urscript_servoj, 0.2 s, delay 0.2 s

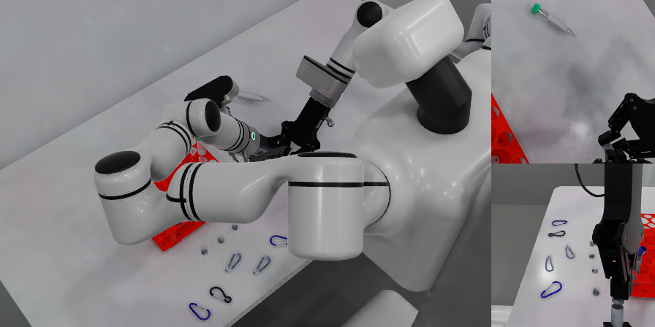R joints 23 104 -104 -77 76 74 -76, 291 -46 94, 1 67 -75, 100 -1 0, 12. L joints -56 -83 -30 -88 84 -37 -19, 295 -15 132, 0 -59 -81, -53 -68 50, 3. Camera -217 565 1118, 43 -42 -80, -70 -72 0
servoj([0.4050, 1.8233, -1.8232, -1.3387, 1.3187, 1.2888, -1.3224]) # right
rq_move(207) # right
servoj([-0.9706, -1.4526, -0.5153, -1.5341, 1.4651, -0.6461, -0.3245]) # left
rq_move(244) # left

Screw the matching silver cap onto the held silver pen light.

servoj([0.4031, 1.8300, -1.8154, -1.3374, 1.3372, 1.2914, -1.3369]) # right
rq_move(255) # right
servoj([-0.9463, -1.4803, -0.5536, -1.5141, 1.4771, -0.6980, 0.5316]) # left
rq_move(255) # left
